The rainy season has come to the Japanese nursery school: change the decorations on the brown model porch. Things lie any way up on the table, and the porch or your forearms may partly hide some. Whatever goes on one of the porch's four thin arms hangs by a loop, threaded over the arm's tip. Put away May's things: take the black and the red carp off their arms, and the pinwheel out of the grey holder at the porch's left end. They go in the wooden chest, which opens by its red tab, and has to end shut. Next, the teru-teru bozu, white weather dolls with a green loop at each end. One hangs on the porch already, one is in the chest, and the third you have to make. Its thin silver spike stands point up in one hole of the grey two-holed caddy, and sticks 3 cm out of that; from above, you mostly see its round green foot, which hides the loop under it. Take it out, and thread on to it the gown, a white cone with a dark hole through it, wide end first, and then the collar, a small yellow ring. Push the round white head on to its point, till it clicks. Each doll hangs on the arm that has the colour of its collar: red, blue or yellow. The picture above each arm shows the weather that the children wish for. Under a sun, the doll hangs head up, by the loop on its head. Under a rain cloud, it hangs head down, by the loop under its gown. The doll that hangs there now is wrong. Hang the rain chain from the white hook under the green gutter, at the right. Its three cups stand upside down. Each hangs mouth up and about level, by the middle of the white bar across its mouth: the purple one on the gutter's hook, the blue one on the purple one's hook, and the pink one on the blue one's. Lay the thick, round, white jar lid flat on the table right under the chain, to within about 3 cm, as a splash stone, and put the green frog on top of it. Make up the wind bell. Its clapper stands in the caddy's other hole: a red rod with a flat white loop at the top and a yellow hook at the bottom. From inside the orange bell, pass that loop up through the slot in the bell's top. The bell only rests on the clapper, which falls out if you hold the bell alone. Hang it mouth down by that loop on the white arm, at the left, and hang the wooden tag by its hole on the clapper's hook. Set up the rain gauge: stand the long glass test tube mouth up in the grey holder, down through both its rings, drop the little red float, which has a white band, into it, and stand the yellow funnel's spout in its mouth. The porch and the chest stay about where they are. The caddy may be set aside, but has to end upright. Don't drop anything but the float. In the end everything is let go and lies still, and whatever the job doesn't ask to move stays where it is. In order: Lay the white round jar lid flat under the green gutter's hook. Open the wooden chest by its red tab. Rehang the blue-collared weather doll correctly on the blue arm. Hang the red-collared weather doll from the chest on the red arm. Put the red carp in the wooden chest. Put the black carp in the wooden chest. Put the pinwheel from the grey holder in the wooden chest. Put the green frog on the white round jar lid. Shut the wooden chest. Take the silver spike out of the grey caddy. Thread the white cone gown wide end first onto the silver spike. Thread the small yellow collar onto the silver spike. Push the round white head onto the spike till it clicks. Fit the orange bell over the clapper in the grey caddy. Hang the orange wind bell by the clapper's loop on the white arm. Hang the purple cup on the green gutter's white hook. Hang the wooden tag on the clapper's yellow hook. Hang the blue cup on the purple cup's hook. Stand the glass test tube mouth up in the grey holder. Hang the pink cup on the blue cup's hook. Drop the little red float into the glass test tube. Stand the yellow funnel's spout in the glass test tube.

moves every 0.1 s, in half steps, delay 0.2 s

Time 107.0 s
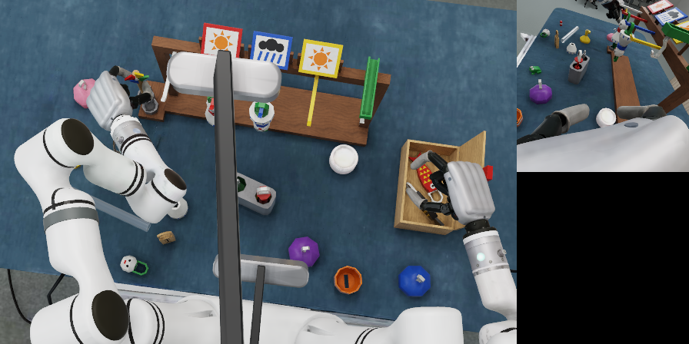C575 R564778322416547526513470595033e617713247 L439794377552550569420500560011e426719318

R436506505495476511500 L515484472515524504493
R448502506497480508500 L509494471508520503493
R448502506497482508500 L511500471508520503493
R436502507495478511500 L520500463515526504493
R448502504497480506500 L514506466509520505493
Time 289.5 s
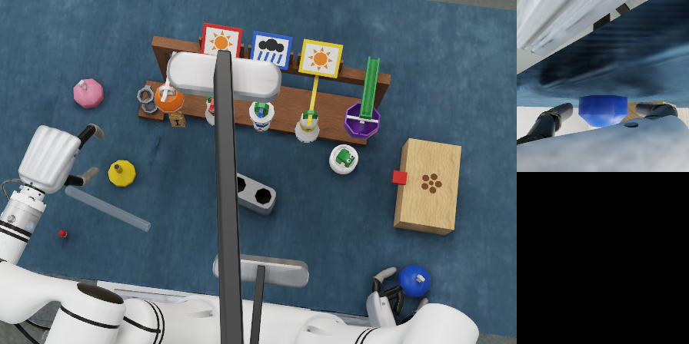C575 R575834279563550559432500573076e579763215 L424778333562574527521451585054e383709279

R509502507
R506500503
R504500504500500500460
R502500504500500500460
R504500502500500500460
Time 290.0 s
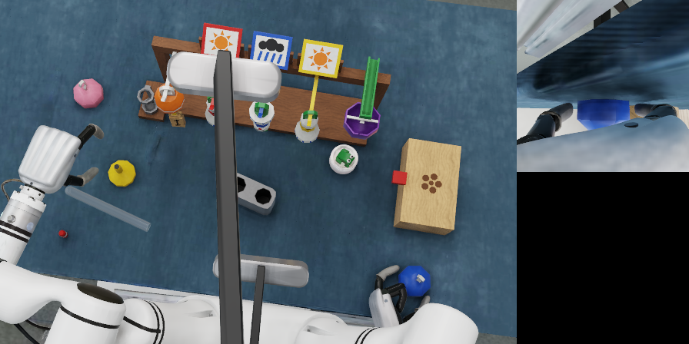C575 R576835280563550559432500573061e579764216 L424778333562574527521451585054e383709279

R504500500500500500460
R502500502500500498460
hold
hold
hold
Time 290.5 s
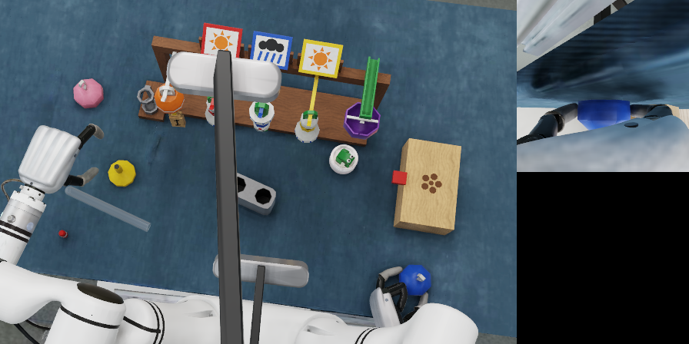C575 R577835280564550559432500573061e581763216 L424778333562574527521451585054e383709279

hold
R500470500
R500440500
R492446503498500514490
R483464512495500525490
R476484523493500531490
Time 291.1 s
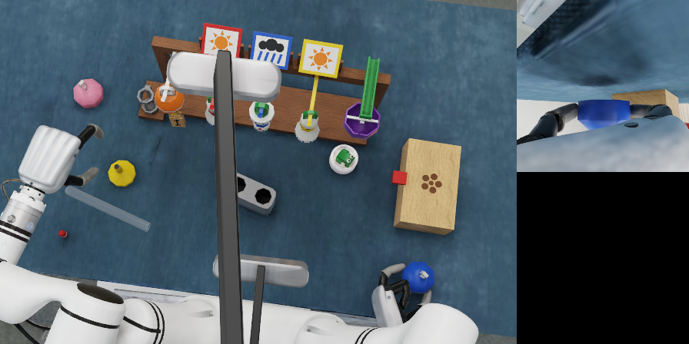C575 R576826281562552559432498574061e587757214 L424778333562574527521451585054e383709279

R473500527492498537490
R473504529492498537490
R473504529492500535490
R473502527492500535490
R475500525492500535490
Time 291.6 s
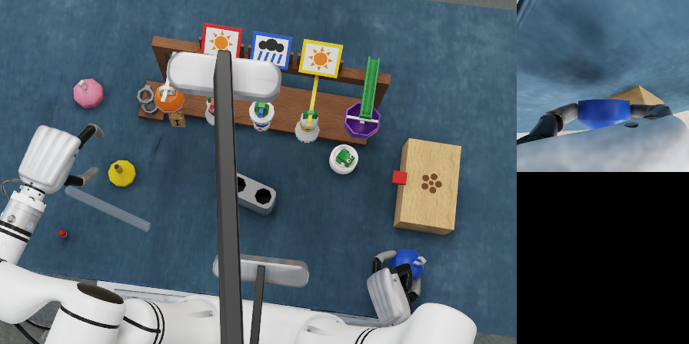C575 R570825288542573554436481574061e595752217 L424778333562574527521451585054e383709279

R478498521492500535490
R478498521492500535490
R480498518492500535490
R480496516492500535490
R482496514492500535490
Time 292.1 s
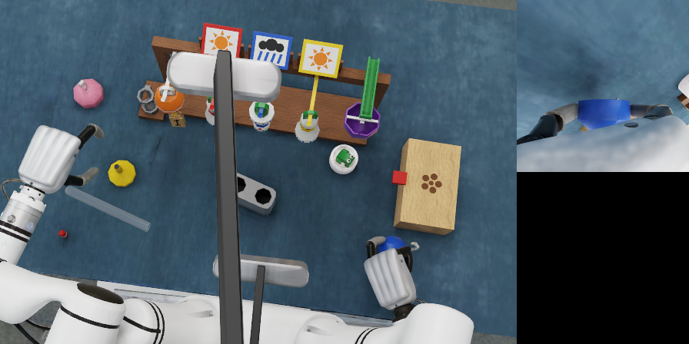C575 R564825295514586548446466577061e600751223 L424778333562574527521451585054e383709279

R482494514492500535490
R483494512492500535490
R483494512492500535490
R483496510492500533490
R483498508490500533490
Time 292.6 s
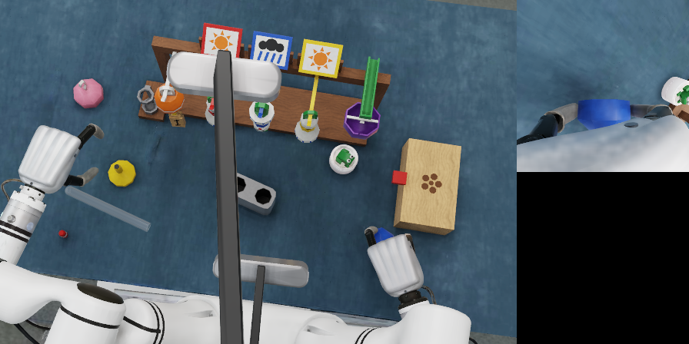C575 R559823298484590541460456580061e603750229 L424778333562574527521451585054e383709279

R481498508490500533490
R481496508490502533490
R479496508490500535490
R477498509490500535490
R479498510490500533490
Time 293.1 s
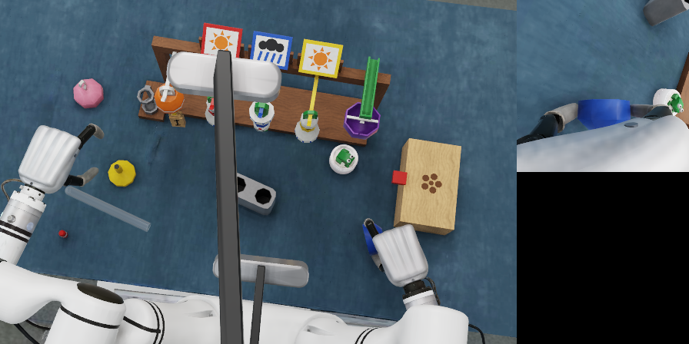C575 R554822301454583533476453585061e604751234 L424778333562574527521451585054e383709279

R477496511490500535490
R479494512490500533490
R479494512490498533490
R480492514490498535490
R482490516490500533490
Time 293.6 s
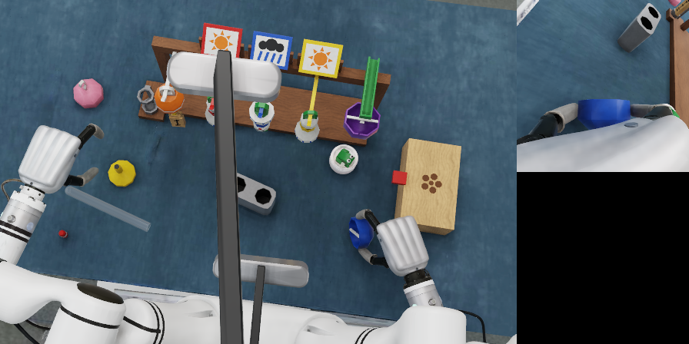C575 R549820304429566526492456590061e603753240 L424778333562574527521451585054e383709279

R484486518490500533490
R486484520490500533490
R488484521490500533490
R489480523490500533490
R493478527490500533490
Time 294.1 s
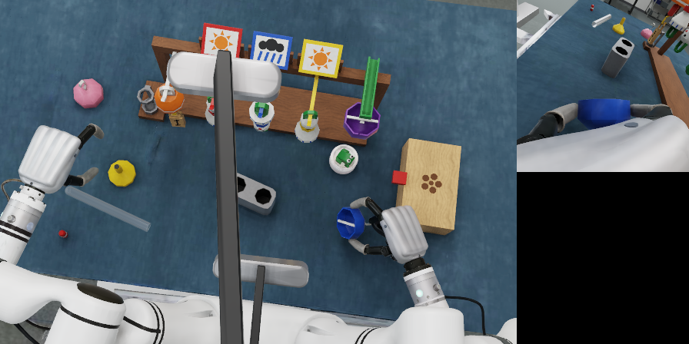C575 R545816309411541520505465594061e602754245 L424778333562574527521451585054e383709279

R495476527490498535490
R497476529490498533490
R495474531492500533490
R497474530490500533490
R497474530490500533490
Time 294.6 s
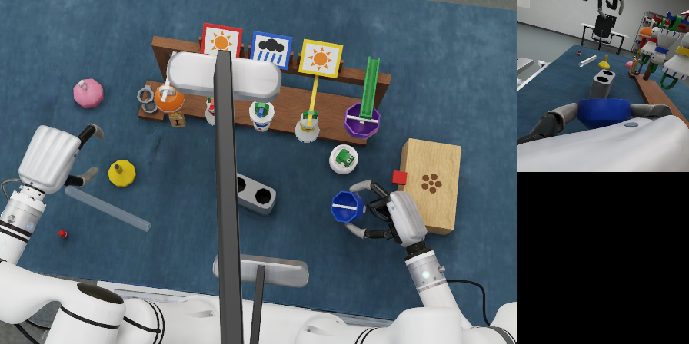C575 R544809317402511517514478596061e601755251 L424778333562574527521451585054e383709279

R500472532490500533490
R500472532490498533490
R498474534490498533490
R498474534490500533490
R498474534490500533490
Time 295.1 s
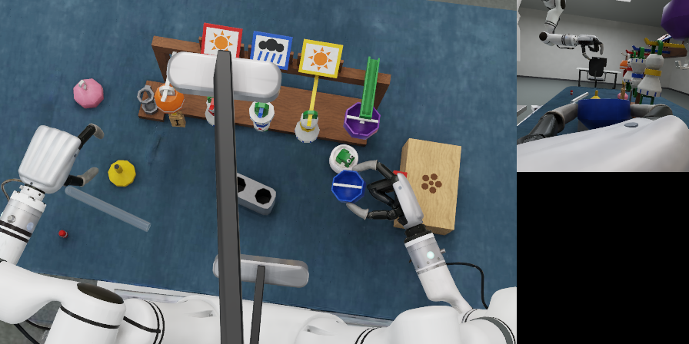C575 R545801325403480517518494598061e599756257 L424778333562574527521451585054e383709279

R500474534490498533490
R498476536490498533490
R498478536490498533490
R496488521494498519490
R496498504
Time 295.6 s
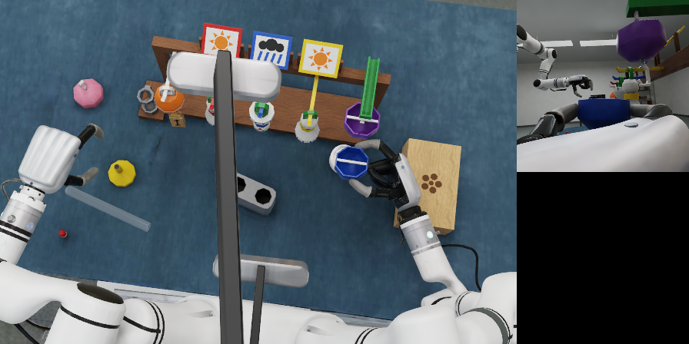C575 R545794335415451519517510598061e597756261 L424778333562574527521451585054e383709279

hold
hold
R503500512
R505498526
R508496533
R508498533
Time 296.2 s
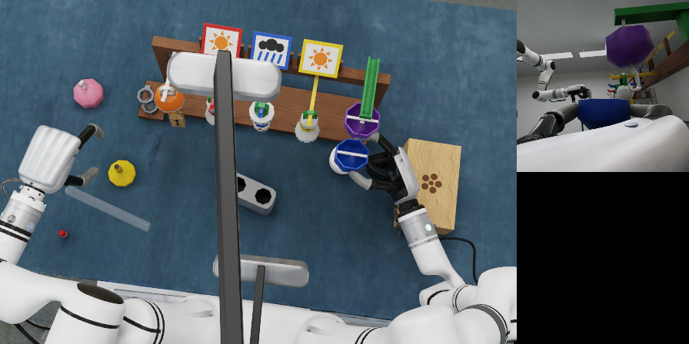C575 R545793338415450519516511598061e596756264 L424778333562574527521451585055e383709279

R506488519
R501478506
R500472500
R500470502
R503482510
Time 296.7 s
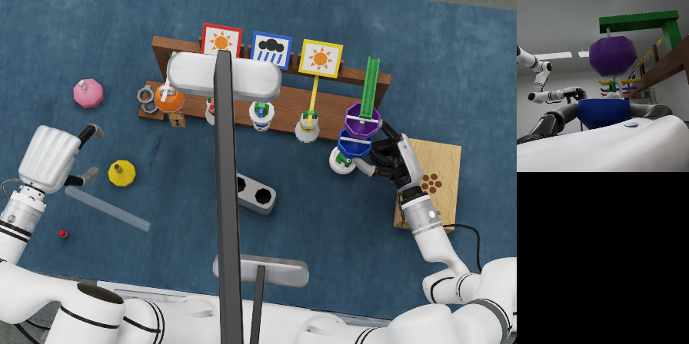C575 R546789342415451519516510598061e598754267 L424778333562574527521451585055e383709279

R504494516
R504502518
R502502516
R501500512
R499506506
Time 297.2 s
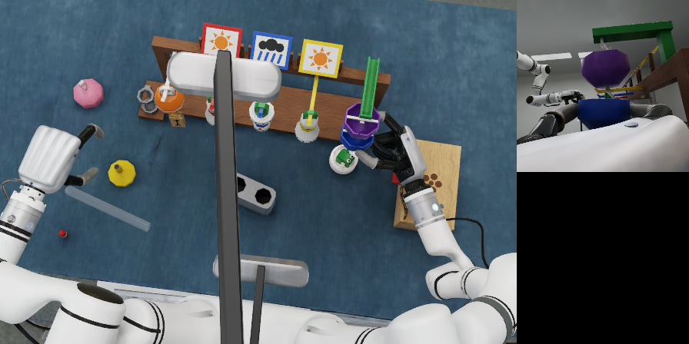C575 R547787345415450519516510598061e599751268 L424778333562574527521451585055e383709279

R500512502
R498516500
R496512498
R496506496
R498502496
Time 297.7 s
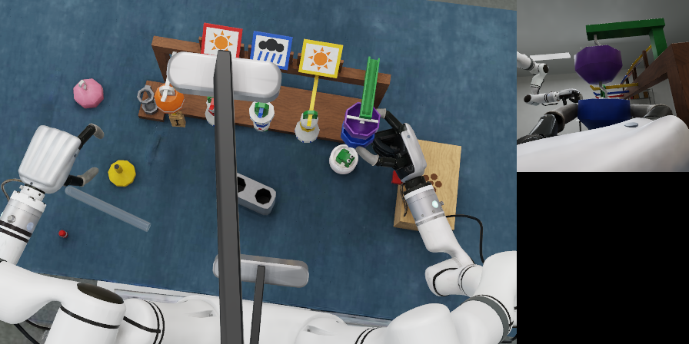C575 R547789346415450520517510598061e597753269 L424778333562574527521451585055e383709279

hold
R498502498
R496500496
R498500498
hold
hold
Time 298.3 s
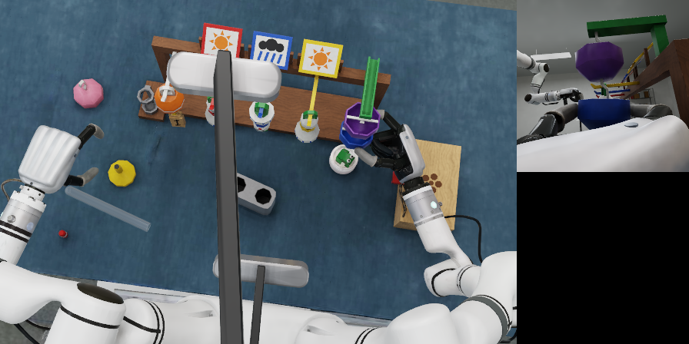C575 R547789346415450519516511598061e597753269 L424778333562574527521451585055e383709279

hold
hold
R500500500500500498525
R500500500500500498525
R500500500500500500518
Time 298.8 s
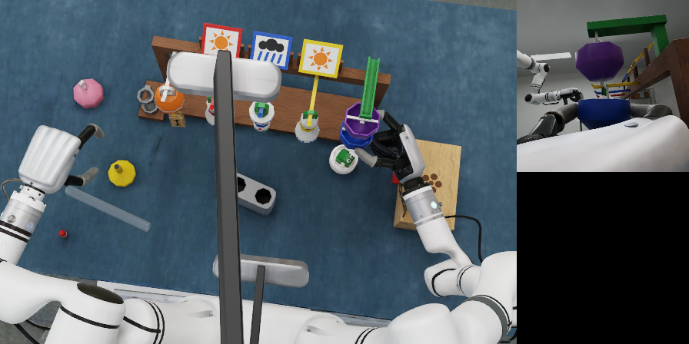C575 R547789346415451519516510598061e597753269 L424778333562574527521451585055e383709279

R500502500500500500506
hold
hold
hold
hold
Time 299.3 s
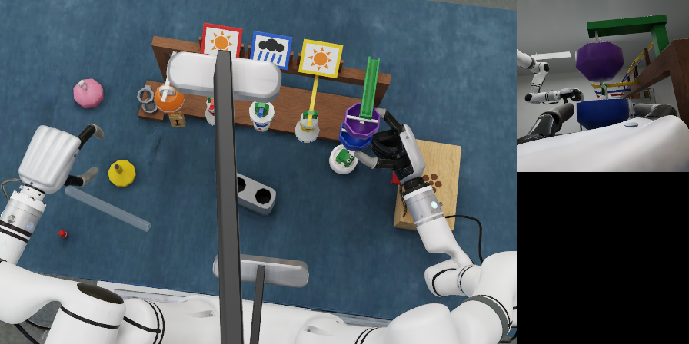C575 R547790346415451519516510598074e597754268 L424778333562574527521451585055e383709279

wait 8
R526514495 L491528489495500513486
R549528488 L483554478491500525486
R539524489 L488542481490500517494
R529510487502504486481 L488542481490500515500
R538502482501508476481 L481556478489500525500
R537500488500508484492 L490542481492500517500
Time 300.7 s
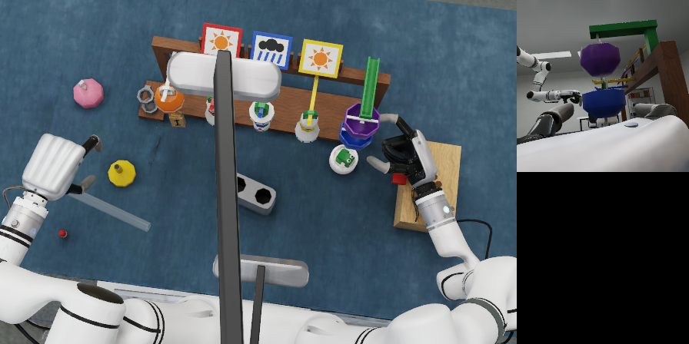C575 R554794344413454519517509598071e597755266 L421787330550584523528460587046e383710279

R529494489500508484500 L492542481492502515500
R524490481503508473500 L483556476489502525500
R525488489500508482500 L488544481490500517500
R525488489500508482500 L492540483492500515500
R526486483503510473500 L483554478491502525500
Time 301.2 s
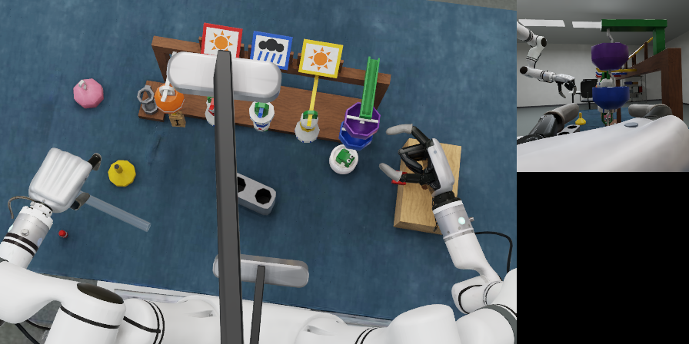C575 R561793340407472525525503597061e605747262 L417799324533593515535473590046e383711279

R525486489502508484500 L490542481490502517500
R523486487500508484500 L490542481490500515500
R524486481503510471500 L483554476489502525500
R523486487502508482500 L492542479490500515500
R523486487502506484500 L492540481492500515500
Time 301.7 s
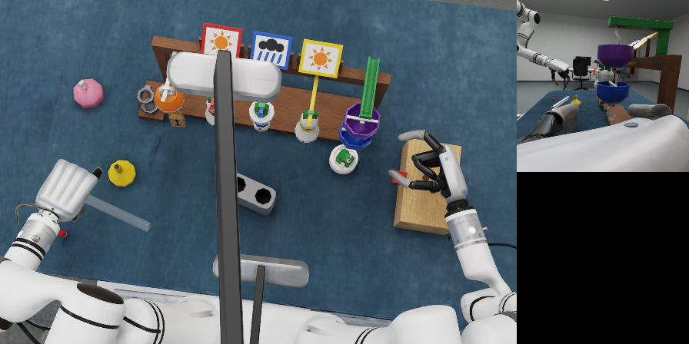C575 R566790335405494531531494595061e611738257 L412812319512599507541489591046e383715280

R526484483503508473500 L483554478491502525500
R523486489502508482500 L494542481492500515500
R523484487502508482500 L501516492e505510511
R528484481501510472500 Le505502509
R536478478503512470500
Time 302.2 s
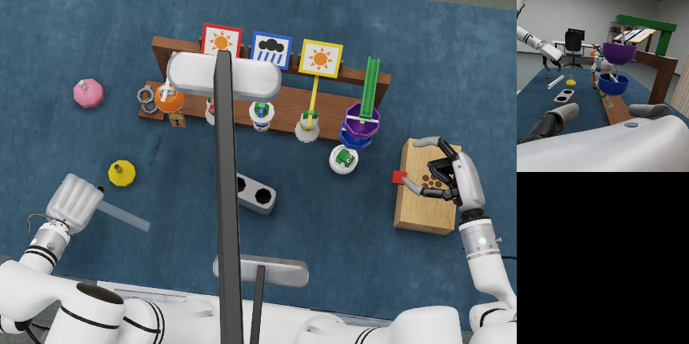C575 R570788331407511536534486593061e614730251 L410820315499600501542500591046e384719281

R536476478503510470500
R534478478502510468500
R534478478502510468500
R532478478503510471500
R528480481503508475500
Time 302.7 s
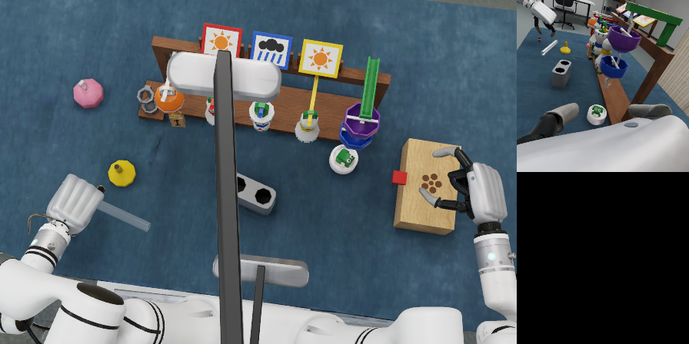C575 R579784325419538544535473590061e617721245 L410820315499600501542500591046e384720282

R520484486502506482500
R511490493501504490500
R509492493501504492500
R511494493501504490500
R513492492501504492500
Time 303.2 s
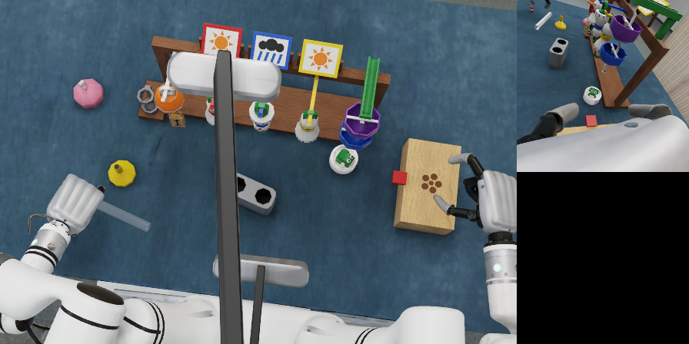C575 R583781321428550548535466587061e617716241 L410820315499600501542499591046e384720282

R511492493499504492500
R511494491499504490500
R511494493501502490500
R507496493501502494500
R504496498
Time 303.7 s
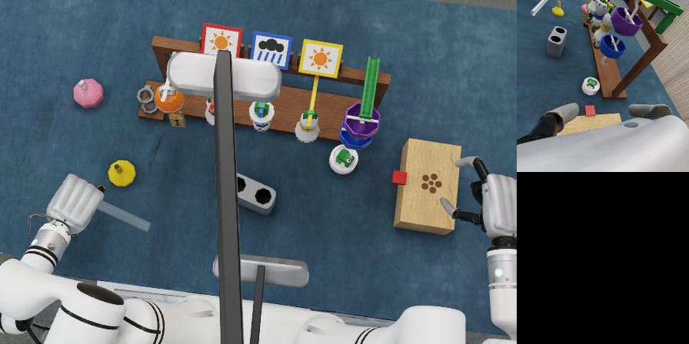C575 R586779319434556550534463586061e617714239 L410820315499600501542499591046e385720282

hold
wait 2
L525514509
L546528517502500498500
L554530516
L527518509
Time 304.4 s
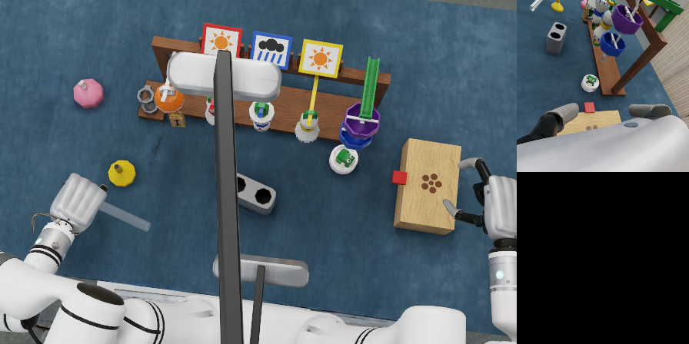C575 R586779319435557550534462586061e617713238 L414823317500600501542499591046e385723283

L515520506502502500500
L509528505
L508530503
L504524502
L504520500
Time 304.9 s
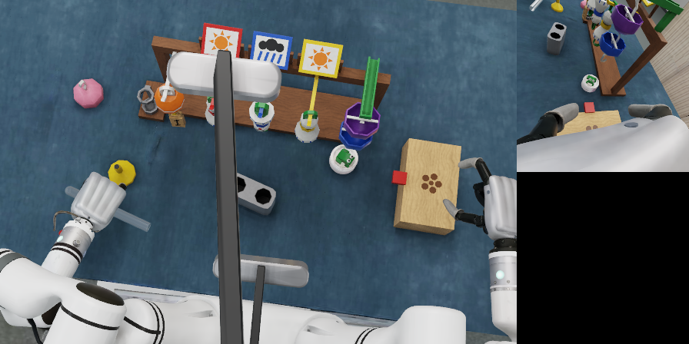C575 R586779319435557551534462586061e617713238 L419830319500600503543498590046e388731284

L502512500
L500510498500498498491
L500512498500498498491
L500514498
L500514500
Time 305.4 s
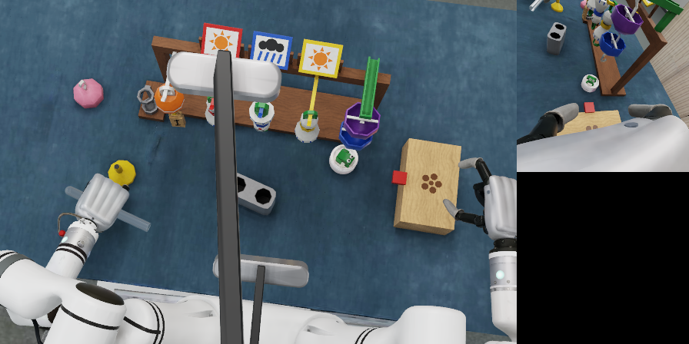C575 R586779319435557551534462586060e617713238 L420833319501600503542497591037e389735283

L500512500
L500508498
hold
L498502498500500500465
L500500498500500500465
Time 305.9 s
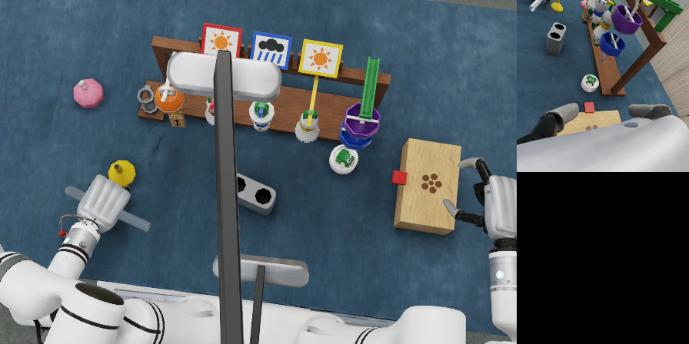C575 R586779319435557551534462586060e617713238 L420835319501600503542497591037e389736283

L500500498500500500484
L500500498500500500484
L500500500500500500484
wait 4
L500472500
L500444500
L504432516501496492490
L509436525500494482490
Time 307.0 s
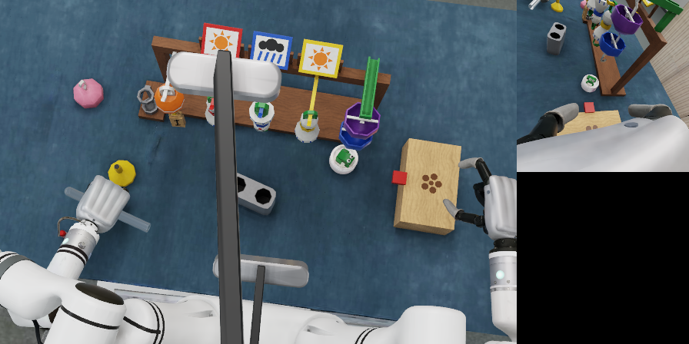C575 R586779319435557551534462586060e617713238 L420830319501600502542497591021e388733283

L512450537501490476490
L515462545503488470490
L515464547502488468490
L512462549503488470490
L512460549503488470490
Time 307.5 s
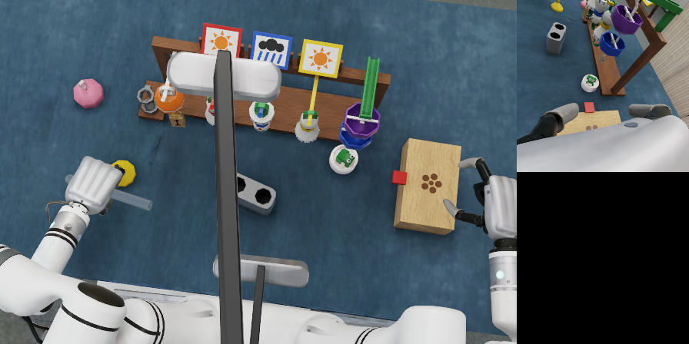C575 R586779319435557551534462586060e617713238 L423818327526596503530489595021e387722286

L512460549503488470490
L511462547500488468490
L511462547500488468490
L512464549501490470490
L514466549501488470490
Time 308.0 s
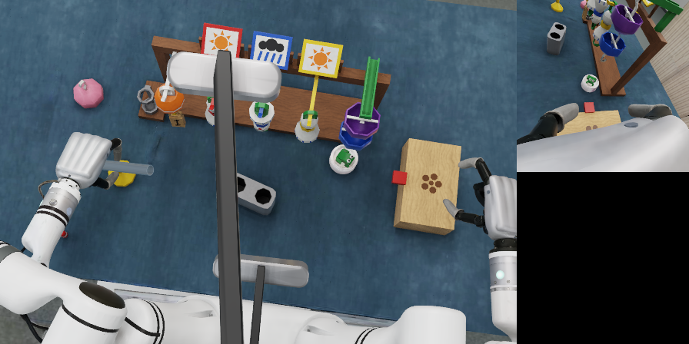C575 R586779319435557551534462586060e617713238 L427808339554584508513482598021e387718287

L511468547503488470490
L513468547502488468490
L513466547500488468490e510500515
L513464547500488468490e510498517
L511460547500488468490
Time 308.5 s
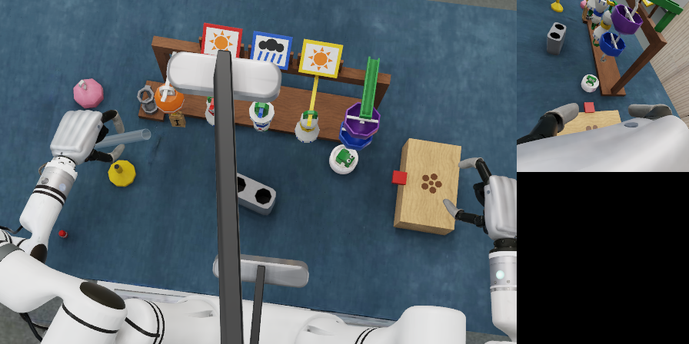C575 R586779319435557551534462586060e617713238 L431800350576563516496481598021e388717288

L509456547500488466490
L507454547502490468490
L506454550502488468490
L509462547500488468490
L513468547500490466490
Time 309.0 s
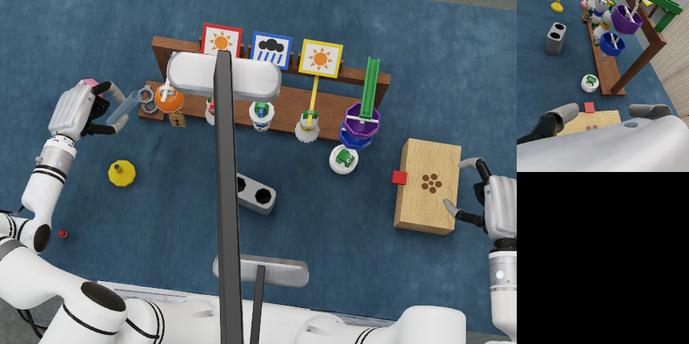C575 R586779319435557551534462586060e617713238 L433789362590537525479485597021e389717291

L515480541498490468490
L514490535499492476490
L513494527500494480490
L506496515501496488490
L506498513499498490490
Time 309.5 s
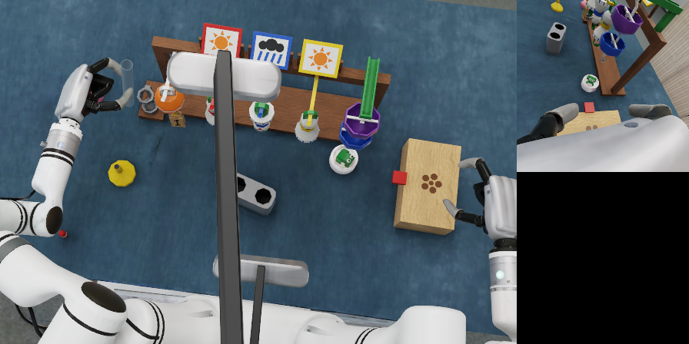C575 R586779319435557551534462586060e617713238 L436784372594513532468493595021e391721293

L508500515499498488490
L510500515499498490490
L508500513499496490490
L506498513501496490490
L508500513501498490490
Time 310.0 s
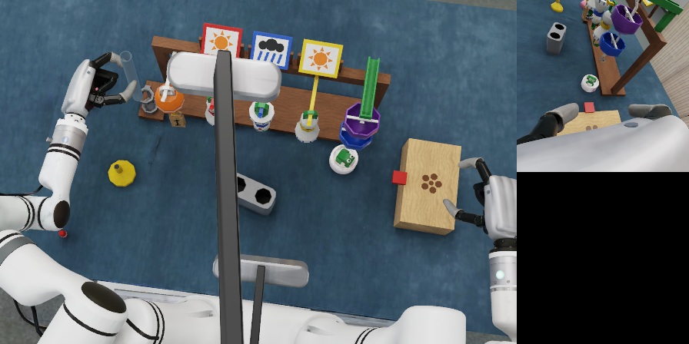C575 R586779319435557551534462586060e617713238 L437784375594505535465498594021e392724294

L507500511499498492490
L505498506
L502498502
hold
hold
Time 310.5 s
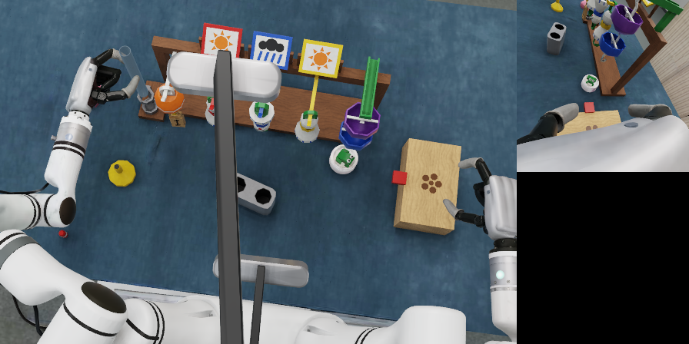C575 R586779319435557551534462586060e617713238 L438784377593500536464500593021e393726294

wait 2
L500510504
L500524504
L500534502
L500538500502500502490
L498542500
L500546498
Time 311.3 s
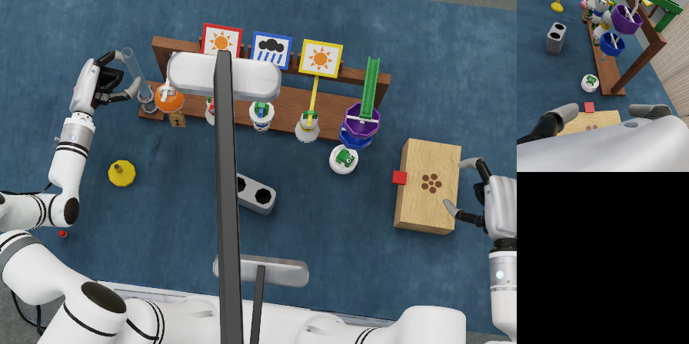C575 R586779319435557551534462586060e617713238 L439790378593499536464499593021e395731295

L496540496
L498528496
L498530498
L500532496
L498518498
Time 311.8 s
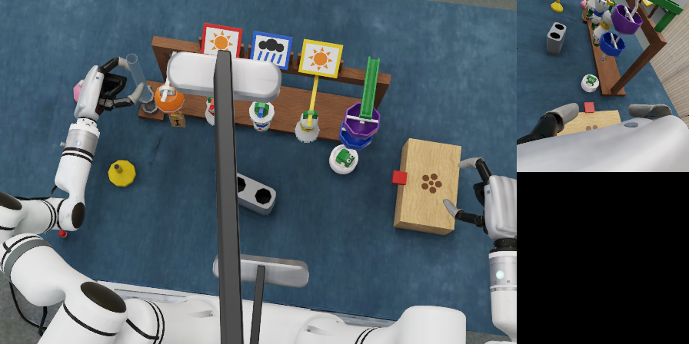C575 R586779319435557551534462586060e617713238 L439798378593499537463499593021e398739294

L498516498
L498516498
L500518496
L500516498
L498516498
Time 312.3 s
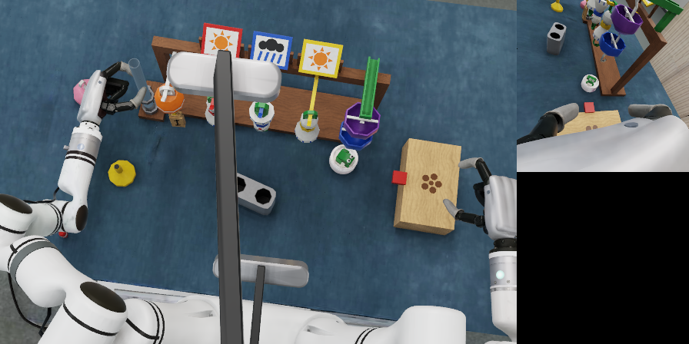C575 R586779319435557551534462586060e617713238 L439802378593499537463498593021e400743294

L500516498
L500514498
L500508498
L498504498
L498504498
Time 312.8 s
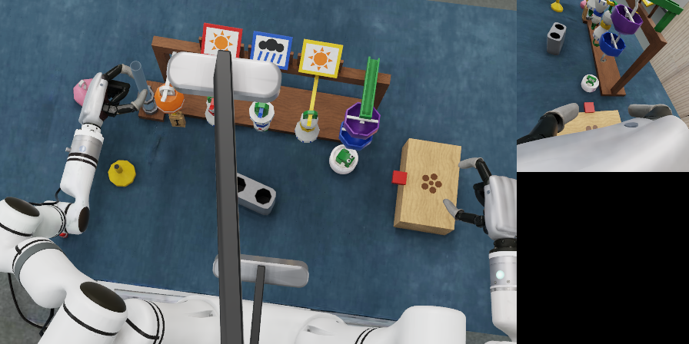C575 R586779319435557551534462586060e617713238 L439804378593499537463498593021e402746293

L500504498
L500504498
L500504498
L498504498
L500504498
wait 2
L500502498498500500529
L500502498498500500529
L500500500500502500519
L498492504502500500506
